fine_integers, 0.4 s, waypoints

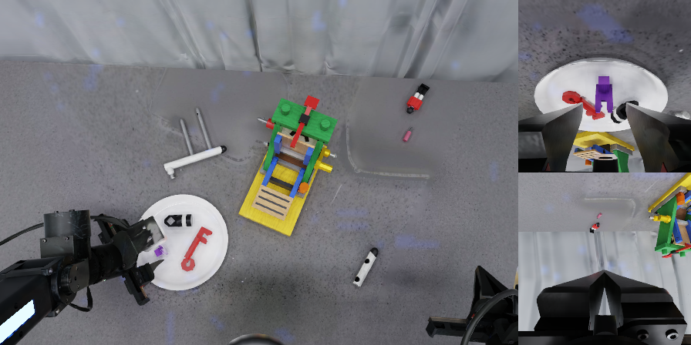R 249 -279 276, 80 -8 -59, 10 100 -1, 0. L 316 201 51, 25 -42 -87, 86 51 0, 48. Camera 235 0 768, 31 -1 -95, -2 -100 0
24932,-27916,27626,1055,22004,-636,0,31609,20086,5100,13280,23166,-3472,4803

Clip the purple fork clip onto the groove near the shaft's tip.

24930,-27932,27627,1062,22004,-640,0,32237,18798,2623,13244,23218,-3503,4774
